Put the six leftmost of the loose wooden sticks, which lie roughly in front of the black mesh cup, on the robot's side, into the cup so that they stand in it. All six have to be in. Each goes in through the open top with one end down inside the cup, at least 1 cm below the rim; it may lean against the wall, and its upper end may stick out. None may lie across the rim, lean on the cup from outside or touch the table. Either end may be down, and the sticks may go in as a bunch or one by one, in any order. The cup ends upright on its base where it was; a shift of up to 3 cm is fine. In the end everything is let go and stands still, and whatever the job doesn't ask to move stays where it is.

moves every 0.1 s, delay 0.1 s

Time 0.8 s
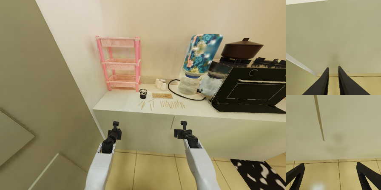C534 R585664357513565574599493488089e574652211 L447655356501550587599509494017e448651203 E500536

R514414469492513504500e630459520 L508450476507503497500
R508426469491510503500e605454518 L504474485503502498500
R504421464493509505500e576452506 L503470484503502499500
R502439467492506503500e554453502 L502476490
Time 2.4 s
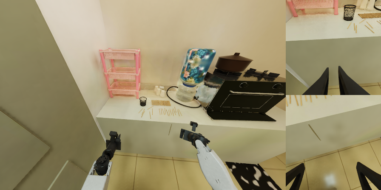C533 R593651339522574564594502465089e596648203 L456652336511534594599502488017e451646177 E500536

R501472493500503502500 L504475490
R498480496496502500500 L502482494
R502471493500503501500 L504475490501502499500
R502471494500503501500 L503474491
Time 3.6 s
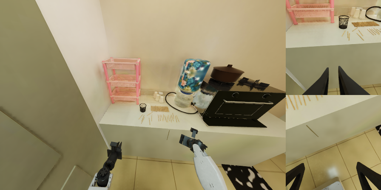C535 R594667329525579556589503455089e582654194 L458668326515528595599500484017e451647165 E500536

R500494503
R500494502
R500494502 Le502498500
R500497501 Le502501500
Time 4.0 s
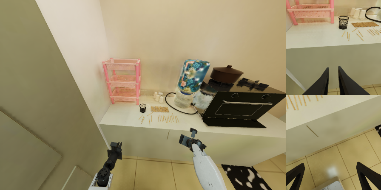C534 R593667335525579555589503455089e582654201 L457669332515529595599500484017e450646172 E500536

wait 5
B504497500
B507493500
B511490500
B513487500
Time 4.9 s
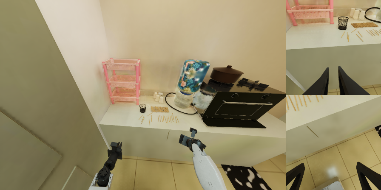C534 R593667336525579556590503456089e582654202 L458669332515528595599500484017e451646172 E500536

R501498500 B514486500
B515486500
B515486500
B515486500
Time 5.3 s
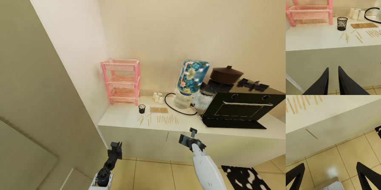C534 R591667331525579556589503455089e580654197 L456669327515528595599500484017e449646167 E500536

B515486500
B514486500
B514486500
B514486500
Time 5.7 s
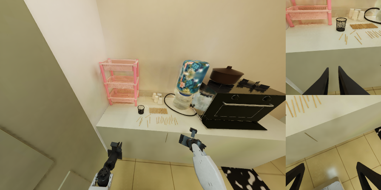C534 R594669335526579555589503455089e582655201 L459670333516528595599500483017e451647172 E500536

B515486500
B515486500
B515486500
B515486500
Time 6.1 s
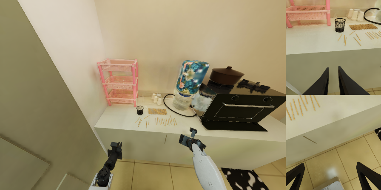C534 R594668332525579555589503455089e582654198 L458670329516528595599500484017e451647169 E500536

B514486500
B514486500
B514486500
B514487500
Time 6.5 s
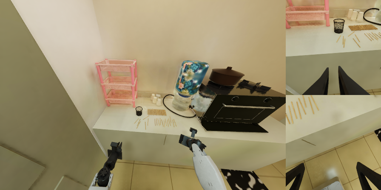C534 R591669333526579555589503454089e578655199 L456671331517528594598500483017e446648171 E500536

B515486500
B515486500
B515486500
B515486500
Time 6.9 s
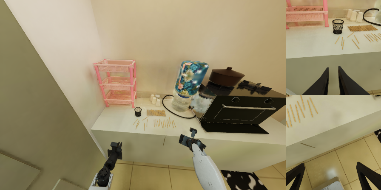C534 R595667334525579556590503456089e584654200 L460669329515528595599500484017e453646169 E500536

B515486500
B514486500
B514486500
B514486500
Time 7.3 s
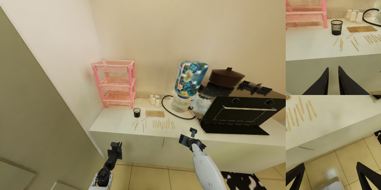C534 R597668335525579556590503456089e586654200 L462670331515528595599500484017e455647170 E500536

B514486500
B515486500
B515486500
B515486500
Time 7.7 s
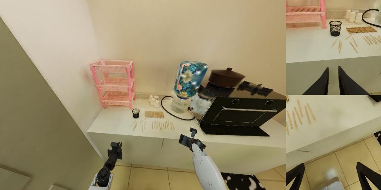C533 R594667336525579556590503456089e583654202 L459669332515528595599500484017e452646172 E500536

B515486500
B514486500
B514486500
B514486500
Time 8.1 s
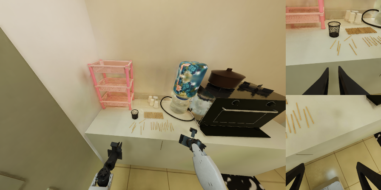C533 R593667334526579555589503454089e581654200 L458669332517528595599500483017e449646172 E500536

B515486500
B515486500
B515486500
B515486500
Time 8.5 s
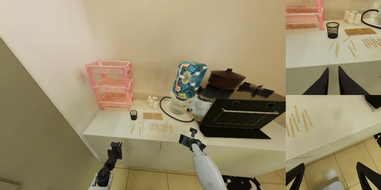C534 R594668332525579556590503456089e584655198 L459670328515528595599500485017e453647167 E500536

B514486500
B514486500
B514486500
B515486500
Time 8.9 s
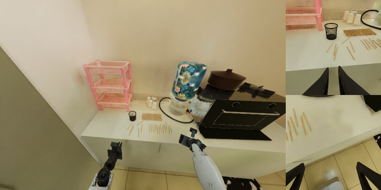C533 R592666338525579556590503456089e581653204 L457668334515528595599500484017e451645174 E500536

B515486500
B515486500
B515486500
B514486500
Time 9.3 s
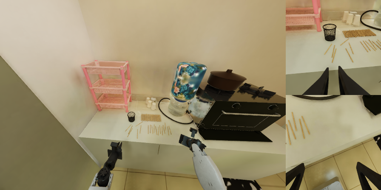C535 R591668334524579556590503457089e582654200 L456669329514528595599500485017e451647168 E500536

B514486500
B514486500
B514486500
B515486500
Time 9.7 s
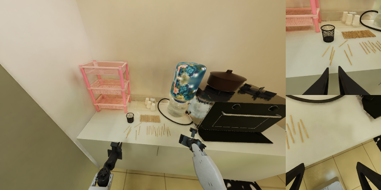C534 R596665330526579555589503455089e584652196 L461667327516528595599500483017e453644167 E500536

B515486500
B515486500
B515486500
B514486500
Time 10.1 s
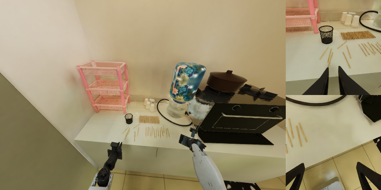C534 R599669336525579556590503456089e588655202 L464670332515528595599500484017e457647172 E500536

B514486500
B514486500
B515486500
B515486500
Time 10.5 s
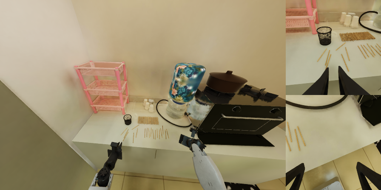C534 R589668335525579556590503456089e578654201 L454669331515528595599500484017e447647171 E500536

B515486500
B515486500
B514486500
B514486500
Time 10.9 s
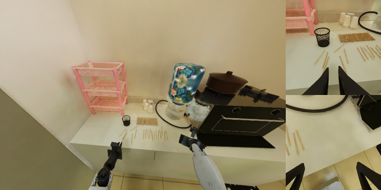C535 R593671332525579555589503455089e582658198 L458673329516528595599500484017e451650169 E500536

B514486500
B511490500
B507493500
B504496500
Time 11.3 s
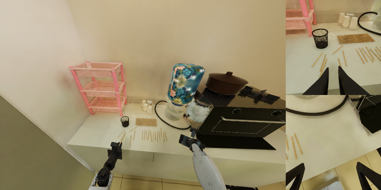C534 R594669334525579555589503455089e582656199 L459671330516528595599500484017e451648170 E500536

hold
hold
hold
L503510504498498502514
L507521508495496505514
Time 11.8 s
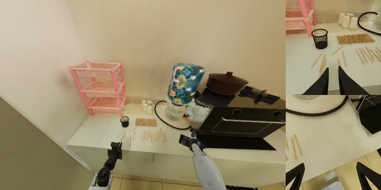C535 R594671332525579556590503456089e583658198 L459674328515528595599501484020e452650168 E500536

L511529511493495506508
L512530513493495506500
L508524511494495505500
L509524511494495506500
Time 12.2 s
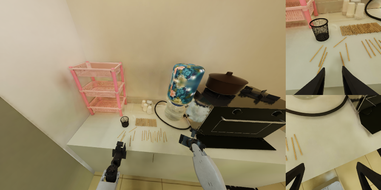C535 R594671332525579556590503456089e583658198 L462686332506538592599508490030e457653173 E500536

L509528512493494507500
L511529512493495506500
L510525512494496505500
L508522510495496505500
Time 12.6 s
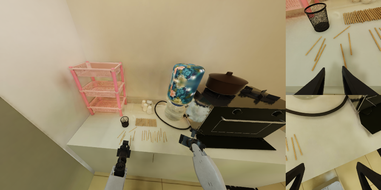C535 R594671332525579556590503456089e583658198 L466697336496547588598517496030e462655180 E500536

L506519509495496505500
L507515507496497503500e499502514
L505508505498498502500e493501510
L503506504498499502500
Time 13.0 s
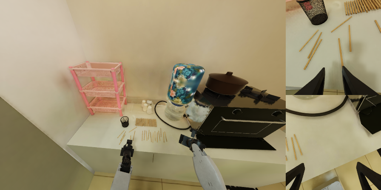C535 R594671332525579556590503456089e583658198 L470705339490551585598522499030e466656186 E500536

L496507503498498503500
L500507503498498502500
L501506503498498502500
L502505503e496500508
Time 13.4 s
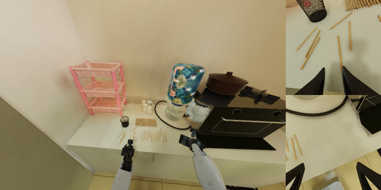C535 R594671332525579556590503456089e583658198 L469708340486553583597525500030e465657188 E500536

L504505503498499501500e495500508
L503505503498499501500
L497503502
L498500501
